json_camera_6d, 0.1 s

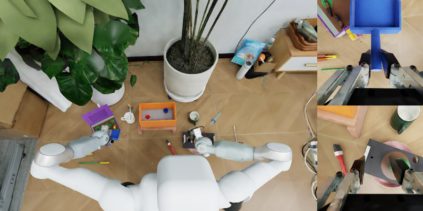R 236 227 1298, -10 -1 100, 96 -28 9, 44. L -369 277 1324, -5 27 96, 99 13 2, 17. Camera 1506, -2 -41 -91
{"right": {"position": [0.236, 0.227, 1.298], "rotation": [-0.278, -0.960, -0.038, 0.956, -0.280, 0.090], "gripper": 0.044}, "left": {"position": [-0.369, 0.277, 1.324], "rotation": [0.121, -0.955, 0.272, 0.991, 0.131, 0.019], "gripper": 0.017}}

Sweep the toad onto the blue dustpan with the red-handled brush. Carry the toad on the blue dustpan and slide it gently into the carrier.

{"right": {"position": [0.255, 0.217, 1.296], "rotation": [-0.246, -0.968, -0.045, 0.965, -0.249, 0.085], "gripper": 0.044}, "left": {"position": [-0.346, 0.292, 1.325], "rotation": [0.086, -0.967, 0.238, 0.995, 0.095, 0.024], "gripper": 0.000}}
